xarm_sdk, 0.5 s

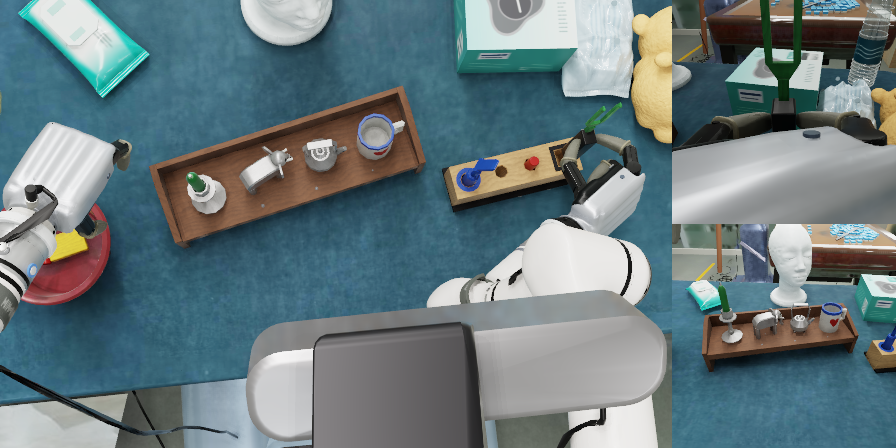R 430 -377 162, 96 12 -24, 12 -99 -1, 17, tips -6 78 129, -6 121 135, -13 89 82, -31 89 77, -50 95 73. L 403 220 284, -4 -10 -99, 91 -42 1, 61, tips -6 53 131, -6 134 139, 6 83 82, 24 84 76, 43 90 74. Camera 210 -16 1111, 15 -2 -99, -12 -99 0
right.set_servo_cartesian([429.8, -376.8, 162.5, -176.8, -76.2, 3.6])
right.set_gripper_position(143)
right.move_thumb(-6.1, 78.1, 129.4)
right.move_index(-5.8, 120.9, 135.3)
right.move_middle(-13.5, 88.6, 82.5)
right.move_ring(-30.9, 89.0, 77.1)
right.move_little(-49.6, 94.7, 73.5)
left.set_servo_cartesian([403.5, 220.3, 284.3, 179.6, 6.0, 65.2])
left.set_gripper_position(533)
left.move_thumb(-6.4, 52.8, 131.1)
left.move_index(-5.5, 134.4, 138.7)
left.move_middle(6.3, 83.4, 81.6)
left.move_ring(24.3, 84.1, 76.3)
left.move_little(43.0, 89.9, 74.1)

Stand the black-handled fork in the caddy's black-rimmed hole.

right.set_servo_cartesian([432.1, -377.6, 151.0, -177.7, -77.9, 4.6])
right.set_gripper_position(0)
right.move_thumb(-6.1, 77.9, 129.4)
left.set_servo_cartesian([403.5, 220.4, 284.4, 179.6, 6.0, 65.1])
left.set_gripper_position(587)
left.move_thumb(-6.4, 53.0, 131.1)
left.move_index(-5.5, 134.2, 138.6)
left.move_ring(24.3, 84.1, 76.5)
left.move_little(43.0, 89.9, 74.0)
